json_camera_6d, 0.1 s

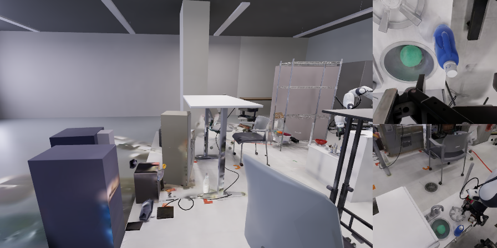R 2181 215 2407, 10 99 -11, 99 -9 8, 88. Camera 971, 0 -97 -24
{"arm": {"position": [2.181, 0.215, 2.407], "rotation": [-0.072, 0.123, 0.990, 0.992, -0.092, 0.084], "gripper": 0.088}}

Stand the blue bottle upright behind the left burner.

{"arm": {"position": [2.181, 0.239, 2.407], "rotation": [-0.150, 0.153, 0.977, 0.986, -0.046, 0.159], "gripper": 0.088}}
